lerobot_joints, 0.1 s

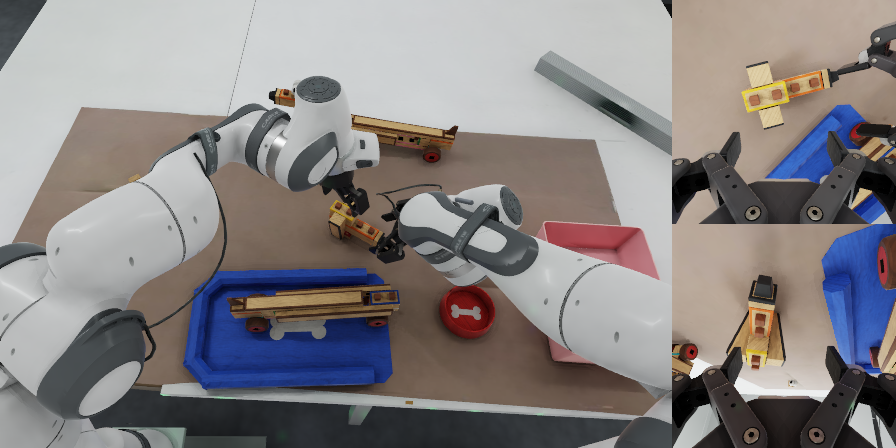R joints 26 -3 3 -138 62 154 85, 485 -84 123, 24 56 -79, -95 31 -7, 85. L joints -47 14 8 -98 -7 119 8, 526 3 182, 5 -13 -99, -66 -74 7, 86. Camera 0 -1 975, 51 1 -86, 6 -100 2
{"right_j1.pos": 25.7, "right_j2.pos": -3.4, "right_j3.pos": 3.4, "right_j4.pos": -138.2, "right_j5.pos": 61.6, "right_j6.pos": 154.4, "right_j7.pos": 84.9, "right_grip.pos": 97, "left_j1.pos": -47.5, "left_j2.pos": 14.2, "left_j3.pos": 8.3, "left_j4.pos": -98.1, "left_j5.pos": -7.0, "left_j6.pos": 119.1, "left_j7.pos": 7.8, "left_grip.pos": 98}

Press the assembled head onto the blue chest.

{"right_j1.pos": 24.4, "right_j2.pos": -1.1, "right_j3.pos": 2.5, "right_j4.pos": -133.6, "right_j5.pos": 50.6, "right_j6.pos": 148.6, "right_j7.pos": 87.4, "right_grip.pos": 98, "left_j1.pos": -47.5, "left_j2.pos": 1.6, "left_j3.pos": 7.5, "left_j4.pos": -114.4, "left_j5.pos": -8.3, "left_j6.pos": 127.4, "left_j7.pos": 15.7, "left_grip.pos": 100}
